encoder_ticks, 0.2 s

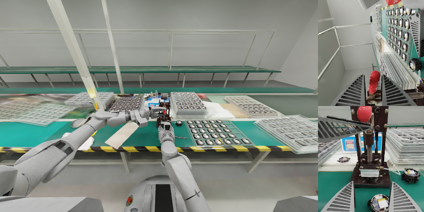R joints -84 8 -28 -113 -4 -33 -28, 451 -27 73, 93 -2 -36, -2 -100 0, 74. L joints 36 38 33 -69 60 -57 12, 470 -12 208, 37 -93 -7, 7 11 -99, 33. Base. Camera -121 25 597, 86 0 -50, 0 -100 0
1091,2144,1730,757,2000,1672,1733,74,2463,2481,2419,1261,2730,1396,2183,33,0,0,2048

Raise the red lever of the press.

1108,2166,1721,797,1998,1690,1711,74,2458,2466,2424,1266,2715,1404,2151,35,0,0,2048
